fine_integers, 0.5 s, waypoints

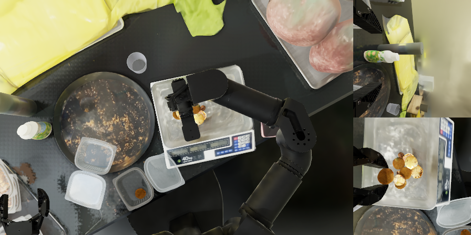R 408 -247 189, -1 -1 -100, 17 99 -1, 38. L 372 336 272, 93 -26 -27, -26 -97 2, 105. Camera 319 -188 1396, 5 -2 -100, -42 -91 0
40832,-24725,18860,-2650,-31219,203,3787,37247,33597,27243,23586,-2981,17800,10520

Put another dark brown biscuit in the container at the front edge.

40834,-24550,19337,-2697,-31286,54,3101,37247,33597,27243,23586,-2981,17800,10520
